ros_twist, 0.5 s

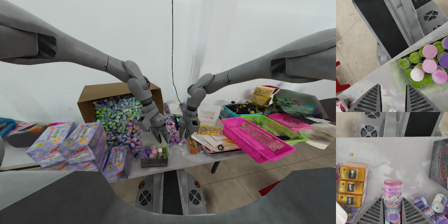R 233 -88 119, 6 11 -99, -14 98 10, 27. L 147 42 182, -12 -32 -94, 38 86 -34, 41. Base. Camera -241 24 603, 86 -1 -50, -1 -100 0

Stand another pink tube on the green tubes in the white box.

right_twist: {linear: {x: -0.037, y: 0.025, z: 0.047}, angular: {x: 0.41, y: 0.24, z: -0.94}}
right_gripper: {position: 0.025}
left_twist: {linear: {x: 0.015, y: -0.043, z: 0.083}, angular: {x: -0.52, y: 0.35, z: 0.80}}
left_gripper: {position: 0.042}
cmd_vel: {linear: {x: 0.000, y: 0.000}, angular: {z: 0.000}}
